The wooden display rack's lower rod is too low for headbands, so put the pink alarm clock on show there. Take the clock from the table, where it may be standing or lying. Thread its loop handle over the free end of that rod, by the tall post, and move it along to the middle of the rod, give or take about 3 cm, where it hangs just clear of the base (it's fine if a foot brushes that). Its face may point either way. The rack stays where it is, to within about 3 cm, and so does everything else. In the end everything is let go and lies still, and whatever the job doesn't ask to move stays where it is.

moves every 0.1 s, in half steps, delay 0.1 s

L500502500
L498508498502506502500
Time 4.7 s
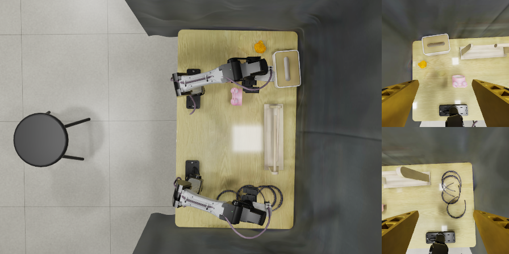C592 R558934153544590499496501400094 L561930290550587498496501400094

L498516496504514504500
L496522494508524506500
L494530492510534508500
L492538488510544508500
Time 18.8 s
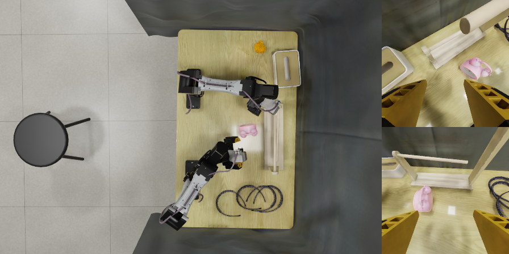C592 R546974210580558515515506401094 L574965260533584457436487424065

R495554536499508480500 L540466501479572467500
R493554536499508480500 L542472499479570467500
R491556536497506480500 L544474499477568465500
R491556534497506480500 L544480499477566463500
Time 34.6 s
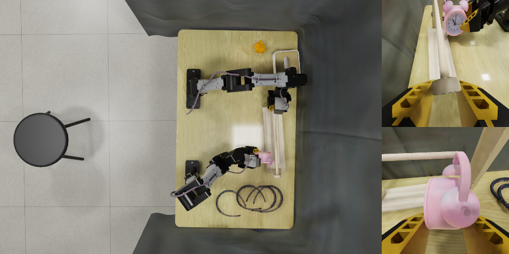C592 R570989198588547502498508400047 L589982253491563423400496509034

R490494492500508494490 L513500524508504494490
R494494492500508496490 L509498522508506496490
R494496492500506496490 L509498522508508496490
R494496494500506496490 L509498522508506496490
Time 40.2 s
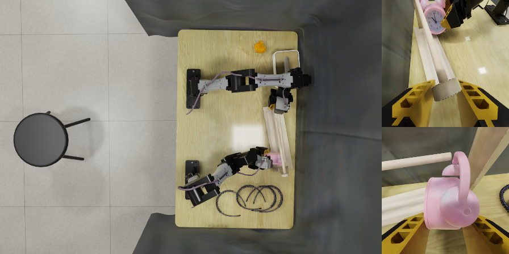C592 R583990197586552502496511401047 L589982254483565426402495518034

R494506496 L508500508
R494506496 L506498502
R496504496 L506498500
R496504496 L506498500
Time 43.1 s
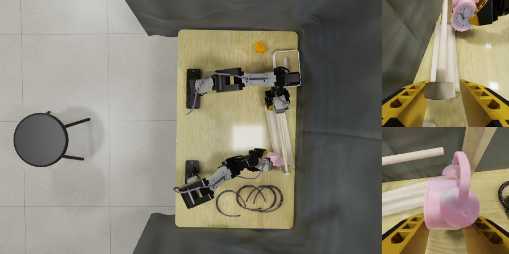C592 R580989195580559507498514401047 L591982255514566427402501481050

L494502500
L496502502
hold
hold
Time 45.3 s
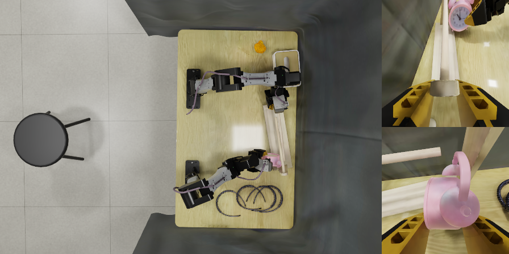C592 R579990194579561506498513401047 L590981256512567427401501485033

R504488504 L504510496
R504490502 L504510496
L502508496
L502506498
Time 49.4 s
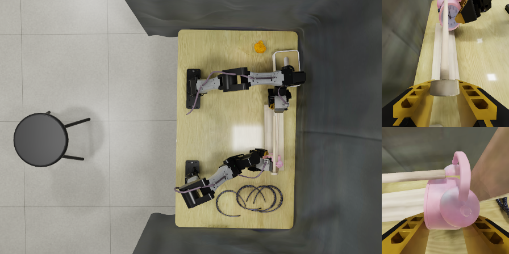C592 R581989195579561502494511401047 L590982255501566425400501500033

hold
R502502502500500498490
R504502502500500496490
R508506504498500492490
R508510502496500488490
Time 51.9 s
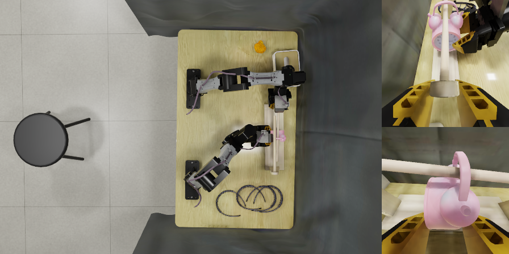C592 R586990224590543502504496400047 L591982256501567426400501500033

R500506508490502502490
R498508510490500502490
R498508502490500502490
R498508496492502502490
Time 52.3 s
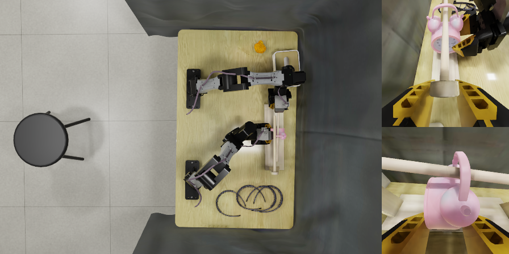C592 R586990226590543502504495400047 L591982256501567426400501500033

R498508492492502502490
R498508494494500502490
R498508494494500502490
R498508494494500504490
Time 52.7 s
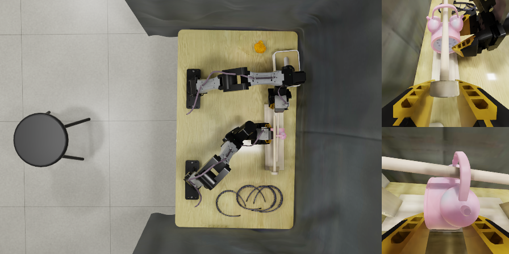C592 R586990226590543501504494400047 L591982256501567426400501500033

R498506494494500502490
R498504496
hold
hold
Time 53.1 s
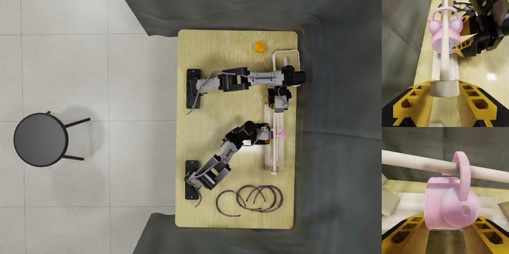C592 R586991225590544500504491400047 L591982256501567425400501500033

hold
hold
R500502500500500500534 L500500502500500502540
R500502500500500500534 L500500502500500502540
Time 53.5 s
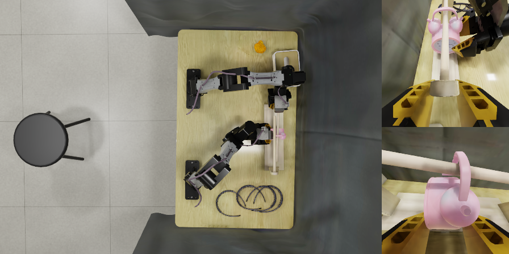C592 R586990225590543499503491400068 L590982256500566425400501500059

R498502500500500502523 L502500500500500500526
R498504500 L504500500
L504500500
R498504500
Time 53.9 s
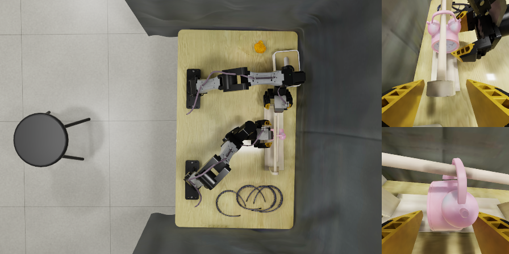C592 R586990225590543499503491400080 L590982256500566425400501500073

L504500500
L504498502
R484500502 L504490508
R470496501 L504482516
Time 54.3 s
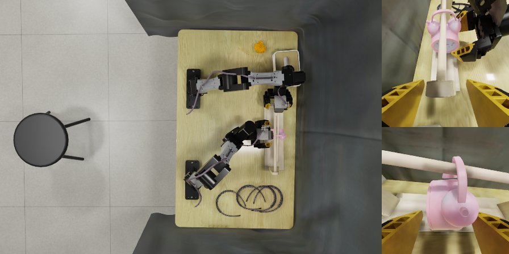C592 R585991225590544499504491401080 L590983256500566425400500500073

R444488500 L505468530
R422478494 L511456546500500494500
R438474488504504496500 L513464542502500492500
R448464486506506494500 L513476530502502490500
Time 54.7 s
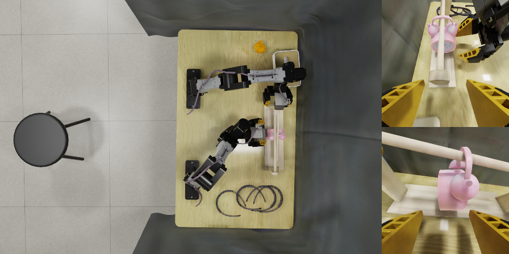C592 R576989228589545502507490401080 L589977261499565424400497499073

R453466481502508496500 L507486518502502492500
R449464480502506496500 L508488516502502494500
R456464483506506494500 L507488518502500494500
R467472481504506496500 L508488516502500494500
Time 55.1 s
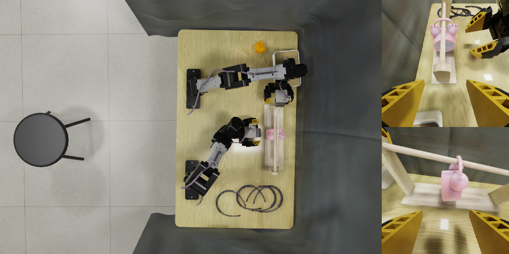C592 R568984228589545501506490401080 L590976262499565424400499500074

R471480481502506498500 L506490512
R476482483502506498500 L506492510
R480480485504504496500 L506494510
R482478487504504496500 L506494510
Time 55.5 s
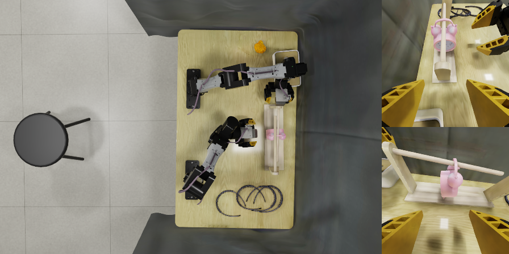C592 R565982227589545500506490401080 L590975263499565424400499500074

R482480487504504496500 L506494508
R482482487504504496500 L504496506
R484482490504504496500 L502498504
R490484488504504496500
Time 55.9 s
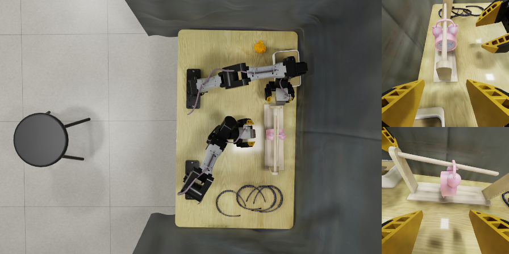C592 R563981227589545500505490401080 L590975264500565424400501500074

R494488490504504496500
R496488490
R496490490
R496490490
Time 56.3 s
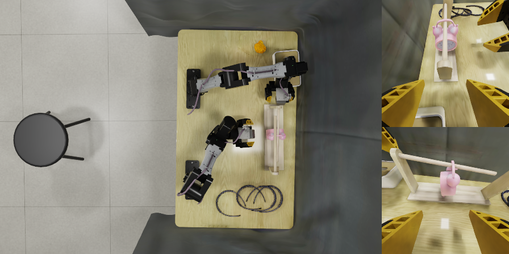C592 R563980227589545500505490401080 L590975264501566425400501500074

R496490490
R496494490
R496500492
R496506492
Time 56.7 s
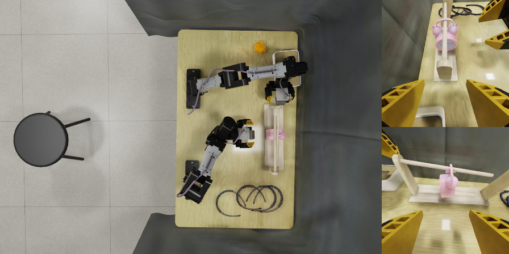C592 R562978226590543500504492400080 L590975264500566425400501500074

R498506496
R498504498
hold
hold
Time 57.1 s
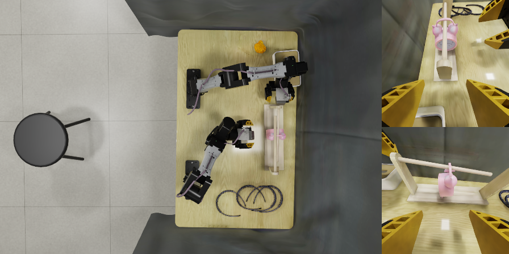C592 R562979226590544499504492400080 L590975264500566425400501500074

hold
hold
hold
hold
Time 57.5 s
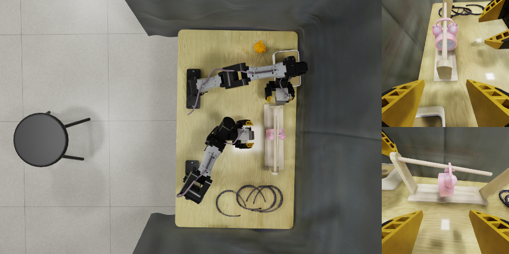C592 R562979226590544499504492400080 L590975264500566425400501500074

hold
hold
hold
hold
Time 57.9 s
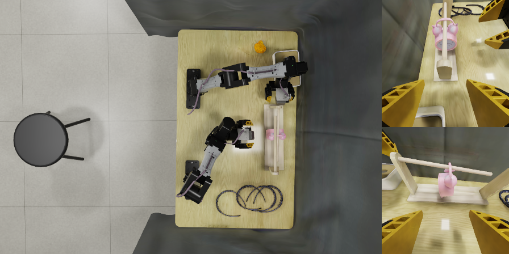C592 R562979226590544499504492400080 L590975264500566425400501500074

hold
hold
hold
hold
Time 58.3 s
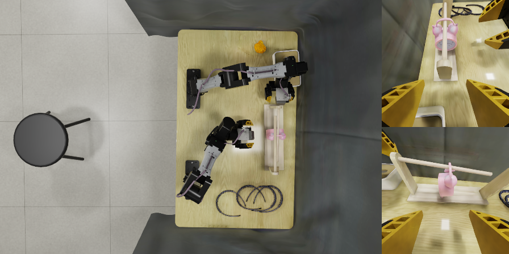C592 R562979226590544499504492400080 L590975264500566425400501500074

done
